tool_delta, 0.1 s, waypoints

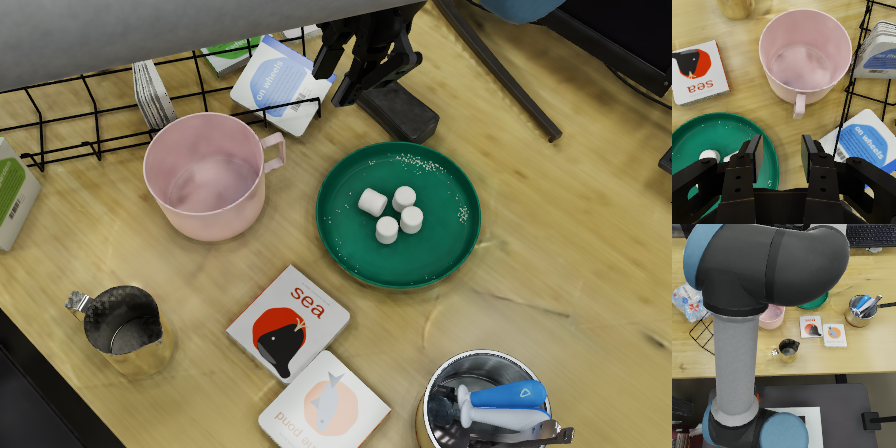R 1 534 436, -41 89 -22, -51 -2 86, 32. Camera 704, 0 89 46, 100 0 0

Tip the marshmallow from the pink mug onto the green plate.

R482485472503480495501
